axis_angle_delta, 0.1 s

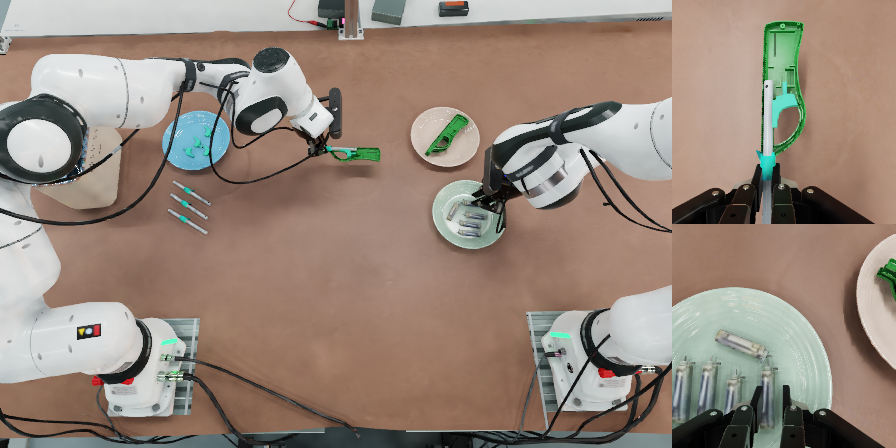R 372 -326 34, 7 37 -93, 98 -18 0, 21. L 510 90 86, 0 -24 -97, -100 2 0, 12. Camera -40 44 1050, 33 1 -95, -2 -100 -2

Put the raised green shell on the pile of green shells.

right position: 1.3 2.5 4.6; rotation: 0.75 -0.13 0.65 0.8; gripper: 6.2
left position: 0.0 0.0 0.0; rotation: 0.93 -0.25 0.27 0.1; gripper: 0.0
